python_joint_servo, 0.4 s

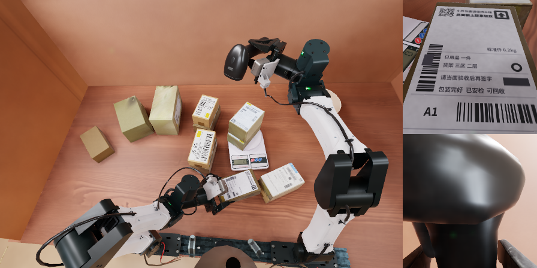R joints 6 112 97 22 -52 -68, 531 -65 396, 53 84 7, 19 -20 96, 55. L joints -43 78 9 40 23 11, 185 -5 74, 33 -83 -45, -93 -38 2, 82. Camera -3 3 822, 49 12 -86, 7 -99 -9
right.servo_j([0.108, 1.960, 1.698, 0.382, -0.904, -1.195])
right.gripper.move(0.055)
left.servo_j([-0.745, 1.359, 0.161, 0.691, 0.408, 0.200])
left.gripper.move(0.082)

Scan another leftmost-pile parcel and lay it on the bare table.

right.servo_j([0.108, 1.964, 1.691, 0.385, -0.904, -1.189])
right.gripper.move(0.015)
left.servo_j([-0.748, 1.561, 0.115, 0.881, 0.410, 0.216])
left.gripper.move(0.065)
